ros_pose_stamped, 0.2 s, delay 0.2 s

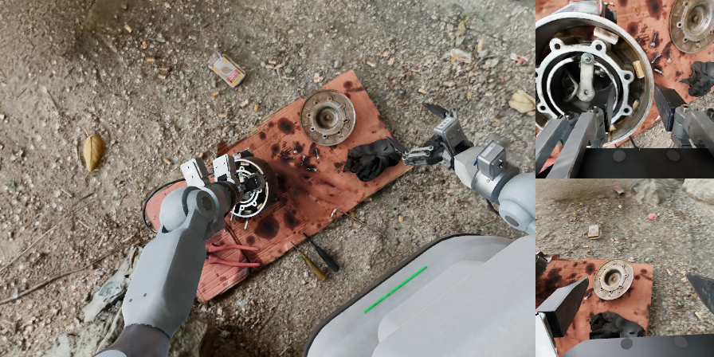R 308 -220 255, 82 10 -56, 12 -99 1, 101. L 395 89 109, -1 -52 -85, -22 -83 51, 40. Camera 281 149 1283, 9 -7 -99, -58 -81 0
right_pose: {position: {x: 0.3076, y: -0.2199, z: 0.2549}, orientation: {x: -0.882, y: -0.058, z: -0.467, w: 0.025}}
right_gripper: {position: 0.1014}
left_pose: {position: {x: 0.3951, y: 0.0886, z: 0.1086}, orientation: {x: 0.956, y: -0.110, z: 0.024, w: 0.271}}
left_gripper: {position: 0.0398}

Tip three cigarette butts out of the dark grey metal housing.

left_pose: {position: {x: 0.4019, y: 0.0825, z: 0.1162}, orientation: {x: 0.953, y: -0.109, z: 0.030, w: 0.281}}
left_gripper: {position: 0.0000}
